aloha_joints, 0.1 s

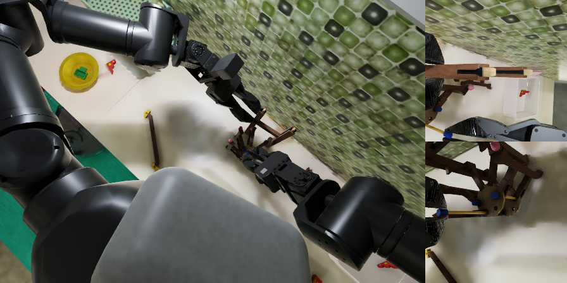R joints 53 -145 -46 -138 79 -24 10, 277 3 199, 6 50 -87, -99 12 0, 9. L joints 110 106 90 -123 56 12 -28, 370 56 220, 11 -86 -50, -99 -13 0, 16. Camera 160 37 851, 11 10 -99, 67 -74 0
[1.921, 1.859, 1.568, -2.155, 0.983, 0.208, -0.493, 0.17, 0.918, -2.539, -0.797, -2.409, 1.384, -0.426, 0.170, 0.10]

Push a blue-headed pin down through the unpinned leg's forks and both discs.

[1.922, 1.857, 1.567, -2.155, 0.983, 0.211, -0.492, 0.00, 0.921, -2.544, -0.796, -2.404, 1.387, -0.425, 0.170, 0.00]
